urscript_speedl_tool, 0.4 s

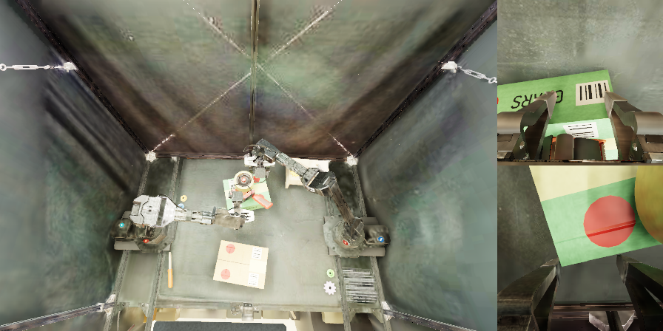R 59 1057 481, -1 98 -21, -100 -1 0, 55. L -49 1061 255, -3 92 38, -100 -2 -3, 55. Camera 1137, 1 90 44, 100 -1 0

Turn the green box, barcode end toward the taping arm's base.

speedl(in_tool([-0.010, -0.017, -0.001, -0.02, 0.02, 0.12]), a=5) # right
rq_move(0) # right
speedl(in_tool([0.011, 0.020, -0.005, 0.05, 0.00, 0.11]), a=5) # left
rq_move(1) # left
